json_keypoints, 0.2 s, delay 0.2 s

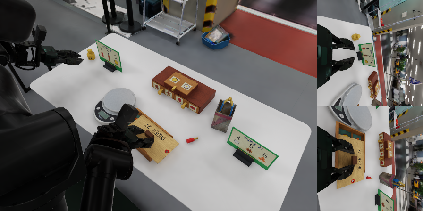R 353 -127 42, 74 -7 -67, -9 -100 1, 45. L 445 383 106, 84 -27 -47, -31 -95 0, 29. Camera 5 -475 805, 50 41 -76, 64 -77 0
{"right": {"points": [264.8, -118.5, 123.1, 355.9, -94.3, 42.1, 350.4, -158.8, 42.5]}, "left": {"points": [344.6, 415.4, 162.6, 437.5, 359.2, 106.0, 452.7, 406.2, 105.7]}}

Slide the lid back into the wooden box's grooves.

{"right": {"points": [268.3, -91.1, 123.5, 359.4, -65.6, 42.7, 354.0, -131.4, 42.7]}, "left": {"points": [344.6, 415.4, 162.6, 437.4, 358.9, 105.9, 452.8, 406.5, 105.7]}}
